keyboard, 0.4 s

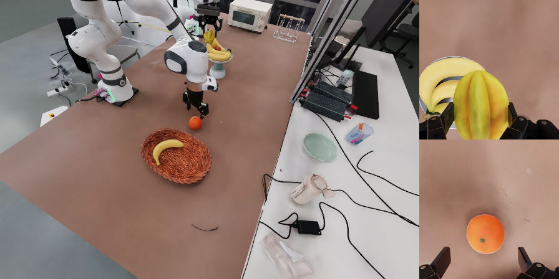R -35 666 640, 0 100 0, 78 0 -63, 89. L 31 493 1153, -1 100 0, -97 -1 23, 71. Camera 768, 5 81 58, 100 -6 0

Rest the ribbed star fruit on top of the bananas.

L> d6 r6 q2 x20
